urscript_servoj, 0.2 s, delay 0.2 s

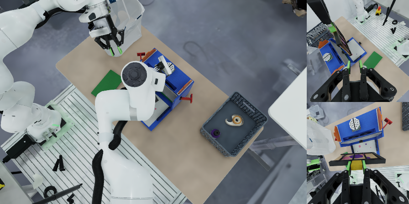R joints 46 -2 -4 -97 -2 115 55, 481 5 349, 29 19 -94, -17 -95 -25, 35. L joints -50 1 47 -95 -38 84 126, 503 205 338, -23 -59 -78, -79 58 -20, 30. Camera 255 -259 1183, 21 20 -96, 68 -73 0
servoj([0.8070, -0.0298, -0.0756, -1.6991, -0.0334, 2.0035, 0.9603]) # right
rq_move(144) # right
servoj([-0.8674, 0.0207, 0.8177, -1.6553, -0.6603, 1.4583, 2.1980]) # left
rq_move(161) # left

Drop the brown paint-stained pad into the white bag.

servoj([0.8032, -0.2525, -0.0630, -2.0640, -0.0164, 2.2643, 1.0700]) # right
rq_move(255) # right
servoj([-0.8117, 0.0718, 0.8530, -1.6663, -0.8493, 1.3561, 2.1106]) # left
